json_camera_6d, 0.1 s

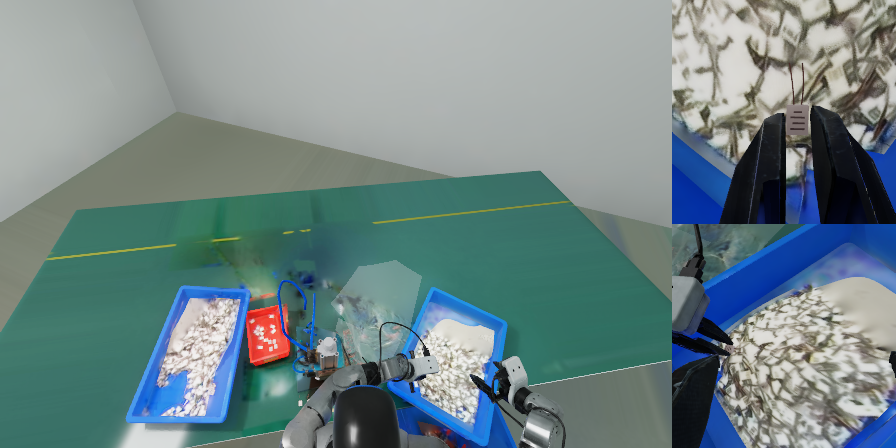R 419 412 823, -37 -14 92, 92 -21 34, 82. L 287 496 966, 63 45 63, 11 76 -64, 9. Camera 1094, 2 -67 -74
{"right": {"position": [0.419, 0.412, 0.823], "rotation": [-0.144, -0.968, -0.207, 0.918, -0.209, 0.337], "gripper": 0.082}, "left": {"position": [0.287, 0.496, 0.966], "rotation": [0.766, -0.474, -0.434, 0.106, 0.760, -0.642], "gripper": 0.009}}

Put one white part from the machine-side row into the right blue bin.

{"right": {"position": [0.419, 0.412, 0.823], "rotation": [-0.145, -0.967, -0.209, 0.918, -0.211, 0.337], "gripper": 0.082}, "left": {"position": [0.292, 0.492, 0.965], "rotation": [0.764, -0.461, -0.452, 0.092, 0.770, -0.631], "gripper": 0.000}}
